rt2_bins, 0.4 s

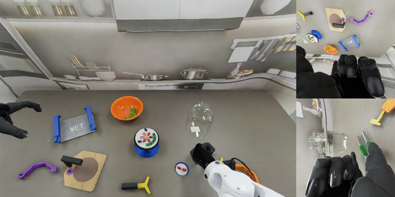R 435 -267 60, 38 -55 -74, -83 -56 0, 48, tips -31 -123 179, -30 -188 179, -13 -137 112, 1 -131 102, 13 -132 90. L 370 332 311, -4 -63 -78, 93 27 -27, 94, tips -39 102 184, -38 216 180, 2 139 117, 13 138 107, 27 128 86. Camera 118 -33 696, 71 2 -70, 2 -100 -1

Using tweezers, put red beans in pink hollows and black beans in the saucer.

0 130 128 110 128 127 129 129 128 128 128 128 128 128 128 128 128 128 128 128 128 128 128 128 128 128 128 128 128 0 128 128 128 128 128 128 128 128 128 128 128 128 128 128 128
